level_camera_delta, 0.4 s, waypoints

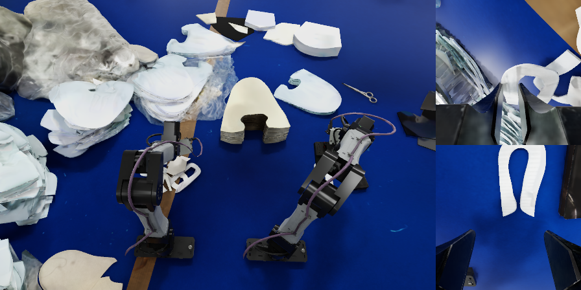R 402 870 441, 0 97 23, 100 1 -3, 86. L -267 913 556, -37 78 50, 20 60 -77, 19. Camera 969, -1 84 54, 100 1 0

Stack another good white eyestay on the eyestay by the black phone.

R500500500500500500501 L484470527508498503481
